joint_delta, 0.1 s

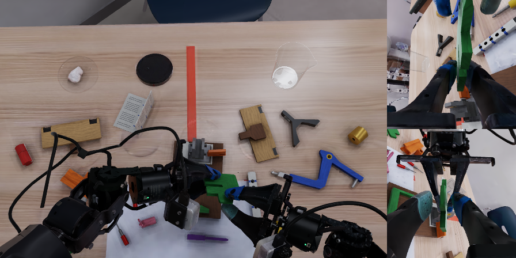R joints 0 44 -42 79 -26 -2 45, 233 -56 152, 42 90 -15, 65 -18 74, 22. L joints -29 -24 61 59 36 -11 -41, 280 -44 114, 16 -92 -36, -65 18 -74, 6. Camera 125 2 814, 33 -1 -94, -3 -100 0

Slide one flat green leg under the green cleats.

R504497499498499505493499 L500500500500500500500494
